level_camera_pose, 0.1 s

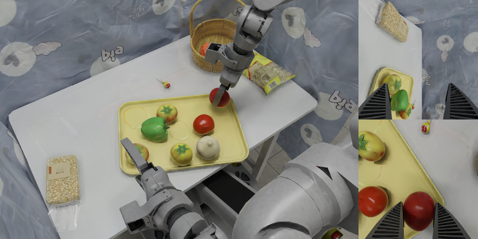R 144 837 736, -16 98 8, 43 0 90, 67. L -120 721 410, -50 38 78, -21 -93 31, 119. Camera 906, 0 80 60, 100 0 0
R536709434484598508543500590067 L470680353450538578479407531119

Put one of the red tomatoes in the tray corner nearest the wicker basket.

R536713434484598508544500590062
